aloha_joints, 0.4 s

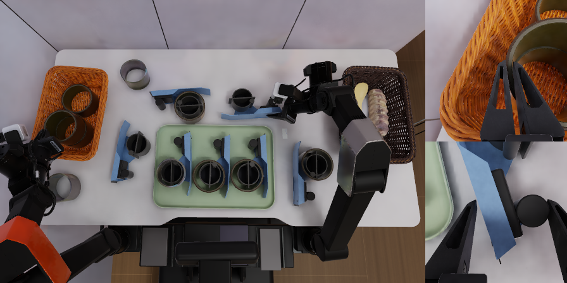R joints 7 125 -97 42 37 -63, 421 -177 48, 16 62 -77, 97 -25 0, 58. L joints 33 84 -35 -18 -12 6, 318 493 115, 78 27 -56, 33 -95 0, 6. Camera 145 4 847, 20 1 -98, 1 -100 -1
[0.583, 1.467, -0.611, -0.315, -0.217, 0.112, 0.06, 0.123, 2.184, -1.691, 0.736, 0.641, -1.103, 0.62]

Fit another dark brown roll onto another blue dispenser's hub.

[0.548, 1.405, -0.798, -0.050, -0.206, 0.105, 0.00, 0.123, 2.184, -1.691, 0.736, 0.641, -1.103, 0.18]
